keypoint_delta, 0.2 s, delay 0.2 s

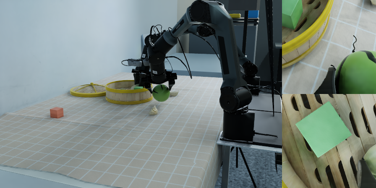R -13 322 1430, -27 93 -24, -63 2 78, 22. L 80 293 1269, 13 74 66, 99 -15 -3, 71. Camera 368, 0 24 97, 100 1 0

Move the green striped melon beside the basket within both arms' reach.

R500500500497500504503500496 L517503539498510488509501500
